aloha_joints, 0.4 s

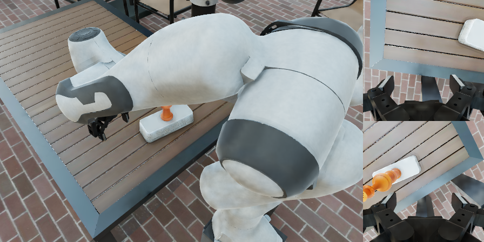R joints 37 -16 -11 -129 -4 113 21, 424 -56 405, 1 0 -100, -62 -78 0, 85. L joints -33 -21 45 -144 19 127 -51, 424 345 298, 0 0 -100, 8 -100 0, 85. Camera -70 570 937, 44 -47 -77, -73 -68 0
[-0.575, -0.370, 0.779, -2.509, 0.325, 2.214, -0.895, 1.00, 0.646, -0.285, -0.194, -2.248, -0.064, 1.969, 0.366, 1.00]

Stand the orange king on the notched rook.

done
